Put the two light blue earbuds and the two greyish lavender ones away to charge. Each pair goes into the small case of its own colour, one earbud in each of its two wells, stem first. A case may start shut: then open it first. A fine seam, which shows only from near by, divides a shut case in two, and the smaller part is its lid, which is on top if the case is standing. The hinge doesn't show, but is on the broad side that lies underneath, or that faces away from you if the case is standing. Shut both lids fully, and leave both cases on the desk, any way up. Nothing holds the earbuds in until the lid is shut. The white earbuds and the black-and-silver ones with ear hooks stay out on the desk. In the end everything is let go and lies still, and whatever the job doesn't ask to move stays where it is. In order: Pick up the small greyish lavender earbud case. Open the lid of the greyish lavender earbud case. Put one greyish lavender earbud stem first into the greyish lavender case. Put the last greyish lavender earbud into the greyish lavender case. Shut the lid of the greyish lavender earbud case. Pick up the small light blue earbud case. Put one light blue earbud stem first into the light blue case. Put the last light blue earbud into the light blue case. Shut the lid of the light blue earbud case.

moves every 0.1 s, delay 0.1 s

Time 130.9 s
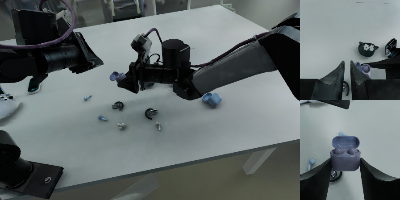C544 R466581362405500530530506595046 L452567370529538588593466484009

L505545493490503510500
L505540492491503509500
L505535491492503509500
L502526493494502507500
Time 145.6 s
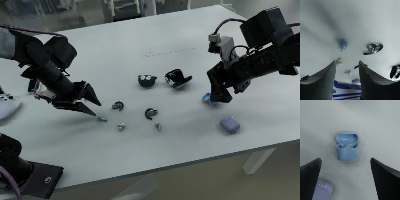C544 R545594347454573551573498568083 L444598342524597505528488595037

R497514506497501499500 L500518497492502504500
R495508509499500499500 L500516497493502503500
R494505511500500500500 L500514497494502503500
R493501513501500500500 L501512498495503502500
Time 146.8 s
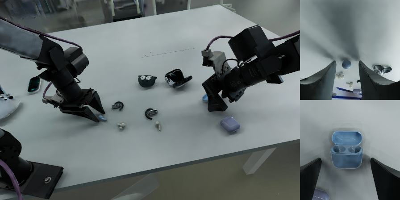C544 R545603348457578545573501568083 L444606341519598492528503596037

R497494505 L500502498
R498496503 L499502498
R499498501 L499501498
hold
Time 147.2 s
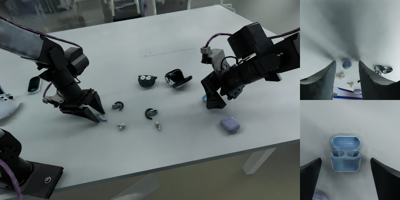C544 R544602350456577546573500568083 L444606341518598492529503596037

hold
R500499500500500500460 L500501499500500500471
R500499500500500500460 L500501499500500500471
R500500499500500500463 L499501498500500500485
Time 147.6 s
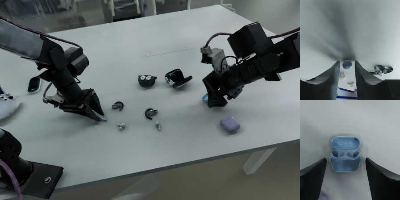C544 R544602350456577546573500568046 L444606341518598492529503596014

R500500499500500500483 L499501498
R500500499500500500483 L499501498
R500500499500500500484 L499501498
L499501498500500501505
hold
R500488500503500501490 L499491500505500499500
R500476500505500502490 L499481501509500497500
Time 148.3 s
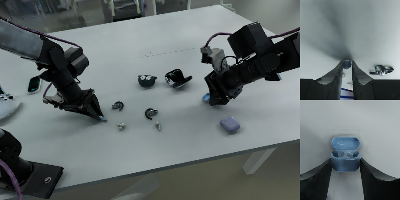C544 R544602350456577546573500568046 L443606340519598491530503596014

R501455499510501505490 L505468508521508492500
R501435499515501507490 L511459516530516488500
R489429507519502508490 L517463521536529488500
R477437516520503508490 L521469522538539491500
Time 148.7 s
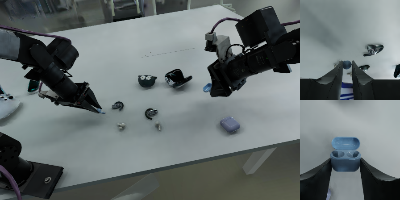C544 R543585352451567556573496568046 L446595346531594517538471588014

R457462527518506507490 L522474519540545496500
R439473536517507507490 L521474517542547499500
R428485537515509509490 L519470517546547502500
R428498532512511509490 L518467517549545505500
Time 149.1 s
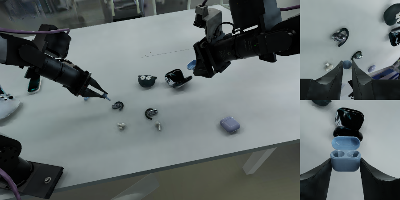C544 R524574363447548569575489565046 L454586355548578541565437543014

R428503524511512511490 L517464515551543508500
R426500520512513513490 L516462515553541510500
R425501510511513515490 L514460515555537512500
R424503503510513517490 L513458514556534513500
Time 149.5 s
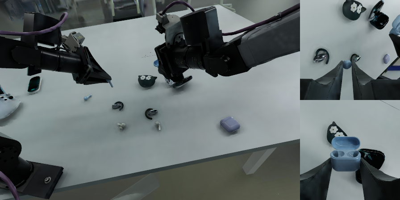C544 R497576369446531578580491559046 L459573362564553556573436478014

R428507493508513519490 L511457512556530514500
R431511486507513521490 L510457510555527515500
R448511484505511518490 L510481506536520514500
R463510485503510515490 L511503503518515512500
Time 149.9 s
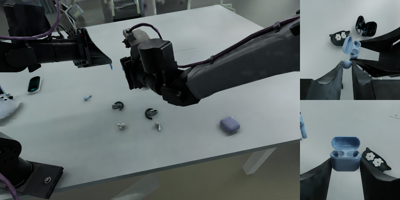C544 R471580365447512584585502553046 L462561367574530560567470433014

R484504493501509510490 L509510501507509508500
R497497501501508507490 L507504501504505504500
R502494504501506505490 L506495501504504501500
R501494503501504504490 L505494501503503500500
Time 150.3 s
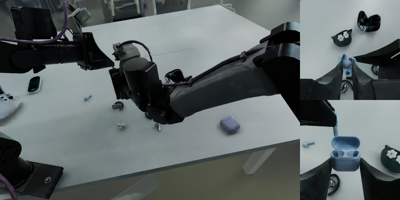C544 R467582363450508586587506549046 L464565366575533557565477428014

R501496502500503503490 L504493501503502499500
R500497501500503502490 L504493502502502499500
R500497501501502502490 L504495501
L503495501
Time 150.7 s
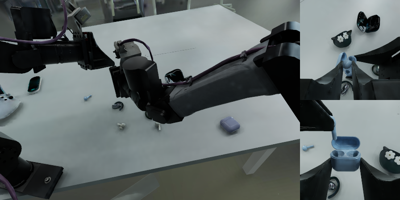C544 R467580364452507588588508547046 L464565366576533556564477427014

R499502499 L503494502
R499504498 L502493502
R499502498 L502494502
R498500498 L501495502
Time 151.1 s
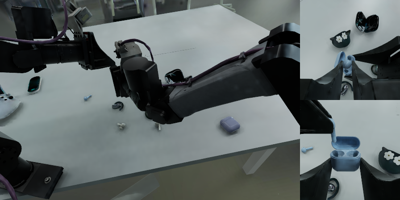C544 R467581364453506588588508546046 L465564366577532556563478426014

R498499498 L500498501
R499500498
hold
hold
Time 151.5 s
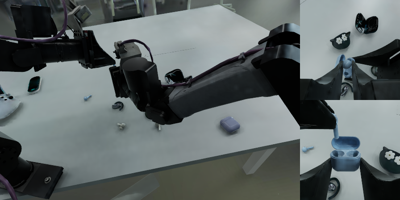C544 R467581363453506588588508547046 L465564367577532556563478426014

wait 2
L501505498502502502500
L503510495503504504500
L503515494501504504500
L502520493498503504500
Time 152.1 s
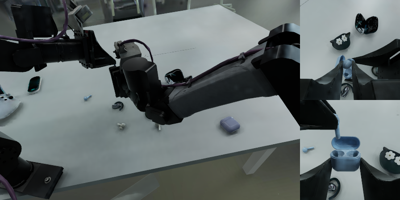C544 R467581363453506588588509547046 L466564366578531555562481424014

L500523493496502504500
L500525492495501504500
L499527492494501504500
L498528493493501504500
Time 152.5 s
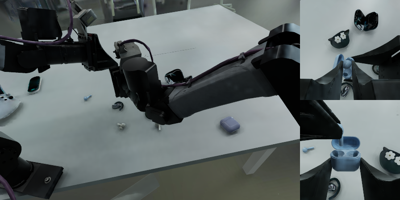C544 R467581363453506588588509547046 L467567366578534553561480423014

L497524494494500504500
L497519493496500503500
L497514493497500502500
L497514493497500502500
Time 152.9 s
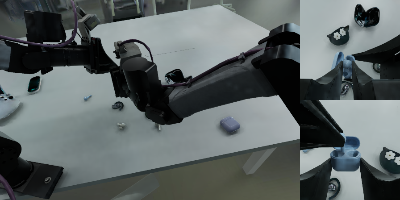C544 R467581363453506588588509547046 L467570366577537552561479424014

L496514494497500502500
L496514493497500502500
L497511495
L498507497
L499503499
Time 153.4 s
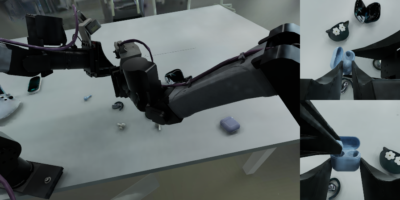C544 R467581363453506588588509547046 L466573364577539551561479424014

L499503499
hold
hold
hold
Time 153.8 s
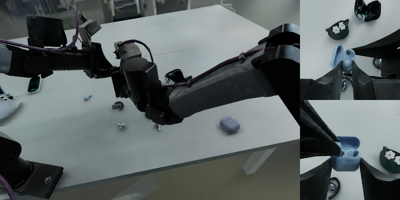C544 R467581363453506588588508547046 L466573364577539551561478424014

hold
hold
L500500501500500500514
L500500501500500500509
L500499500500500500505
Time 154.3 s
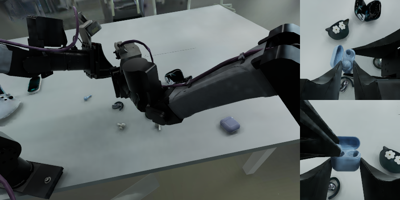C544 R467581363453506588588508547046 L466574364577540551561478424025

hold
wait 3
L500491502503499499500
L500484504505499498500
L496475508507498498500
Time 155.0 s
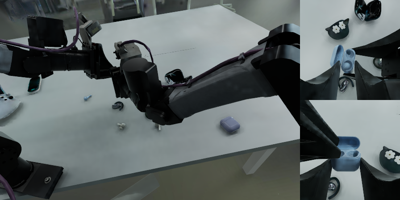C544 R467581363453506588588508547046 L466573364577539551561479424023

L492467511509498497500
L470464516512496503500
L448462521514494509500
R491500496501491498490 L435477520516494513500
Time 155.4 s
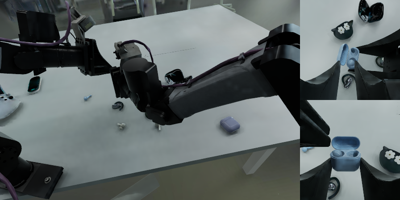C544 R467581363453506588588508547046 L457569366572541556566484427023

R482500492502482495490 L434491518518496515500
R471501480506465492490 L442522509514499515509
R463501469510452489490 L450548500510500515509
R466501458514442489490 L458563488506501513511
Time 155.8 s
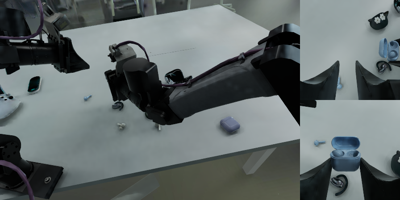C544 R459582358431507572573502569046 L436573371561541568573505432032

R471498450516437491490 L461566483503501512506
R483498439518435494490 L475555485496502508500
R492497432519434497490 L489544490491503504500
R502497437517443499490 L498522497494503501500
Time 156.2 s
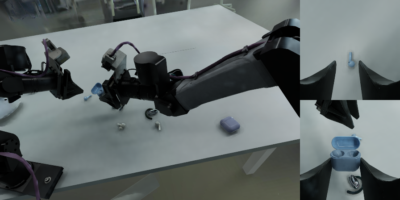C544 R452582344403507522521487597046 L426593367556550566572510432037

R508497446515452501490 L499509499
R508498465510469502490
R507498481506482501490 L499498501
R505499493503491501490 L499498501
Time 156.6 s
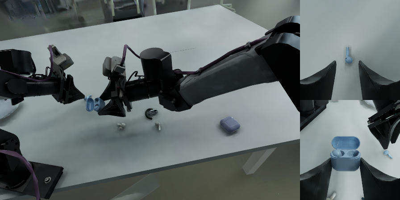C544 R453581331401505484484477596046 L426595366556552564571509430037

R504500500502496500490
R504500503
R504500505
R503500505
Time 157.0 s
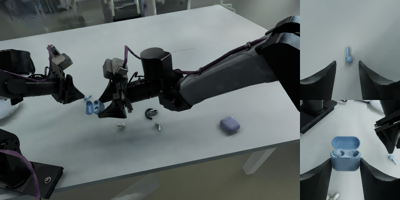C544 R454581330402504481480476595046 L426595366557551564571508430037

R502500504
hold
hold
R499498500
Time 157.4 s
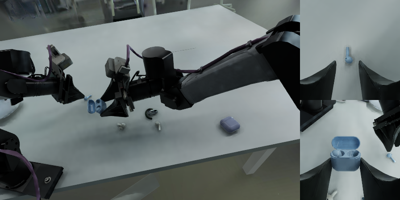C544 R454581331402505481480476595046 L426595366557551564571508430037

R499498500
R499498500
R499498500
R499498500
R499498500
R499498500
R499498500
R499498500 L503504504498501500500
R499498500 L506509507495502500500
R499498500 L507512507494502500500
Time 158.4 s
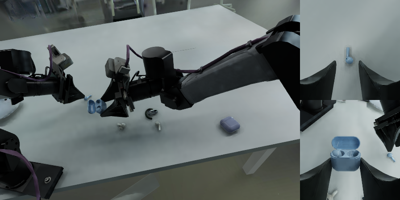C544 R454582331402505481480476595046 L426596367557553563571506430037

R499498500 L506513505494502500500
R499498500 L506513502494502500500
R499498500 L505513501495501500500
R499498501 L504511500495501500500
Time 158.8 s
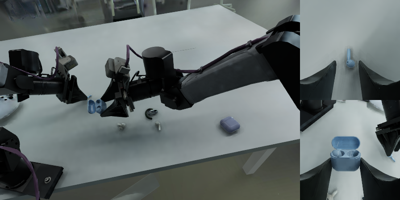C544 R454582331402505481480476595046 L426601369558557558570501429037

R499498501 L504511499496501500500
R499498501 L503506499
L503504498
L503504497
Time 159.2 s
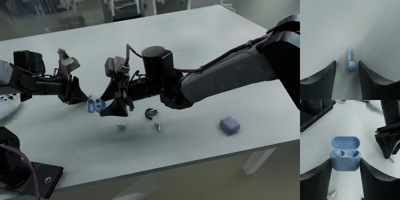C544 R454581331402505481480475595046 L426603369558558557570500429037

L503504496
L503504496
L503504496
L503504496
L503504496
L502503496
L500503496
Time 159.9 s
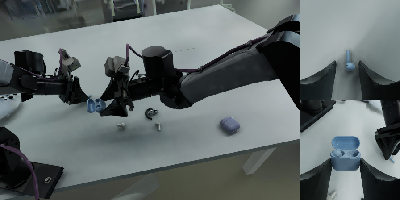C544 R454581331402505481480475595046 L427603369559558557569500428037

L499503497
L499503497
L500503497
L500503497
L499503497
L499503497
L500503497
L500502498
L499503498
L499502498
L500502498
L499502498
L500502498
L500502498
L499502498
L499502498498500500472
L500502498499500500472
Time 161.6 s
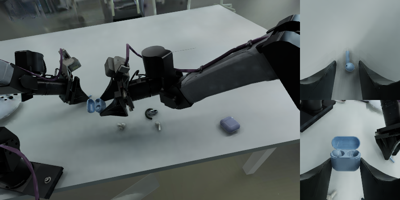C544 R454581331402505481480475595046 L427603369559558556569500428026

L500502498499500500484
L499502499
L499502498
L499502499
